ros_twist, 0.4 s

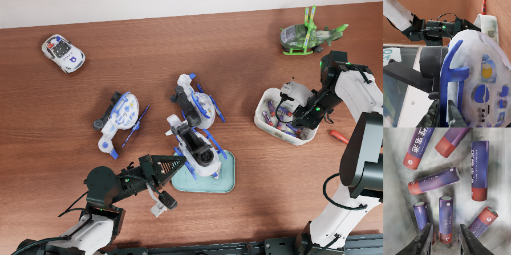R 345 -288 44, -5 22 -97, 73 -66 -19, 22. L 220 49 175, 34 -94 -4, -5 2 -100, 5. Camera 54 33 900, 32 -2 -95, -6 -100 0

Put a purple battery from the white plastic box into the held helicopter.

right_twist: {linear: {x: 0.001, y: 0.000, z: 0.003}, angular: {x: 0.00, y: -0.01, z: 0.00}}
right_gripper: {position: 0.023}
left_twist: {linear: {x: 0.000, y: 0.000, z: 0.000}, angular: {x: 0.00, y: 0.00, z: -0.01}}
left_gripper: {position: 0.000}
